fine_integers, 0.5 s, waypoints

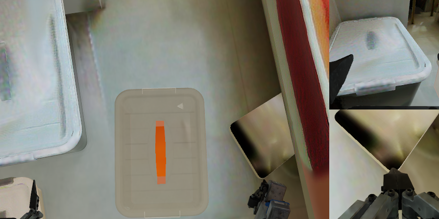R 215 -365 82, 54 -23 -81, -38 -92 1, 0. L 302 220 386, 96 -12 -26, -13 -99 -2, 101. Camera 230 -91 1258, 19 -3 -98, -15 -99 0
21475,-36547,8184,28130,-5547,9126,0,30158,21997,38641,24411,-1861,18659,10140

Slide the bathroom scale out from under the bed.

21939,-43497,4941,25622,-5906,7534,0,30158,21997,38641,24411,-1861,18659,10140
